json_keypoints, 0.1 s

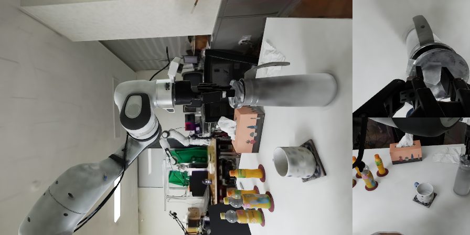R 576 -372 262, -1 -1 -100, -98 -18 1, 28. Camera 102 -614 386, 81 58 7, 5 6 -100
{"arm": {"points": [576.9, -370.6, 382.0, 599.6, -367.6, 261.8, 552.7, -376.2, 262.2]}}

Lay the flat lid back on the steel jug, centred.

{"arm": {"points": [583.4, -374.2, 385.1, 592.7, -371.3, 265.0, 573.1, -375.3, 265.1]}}
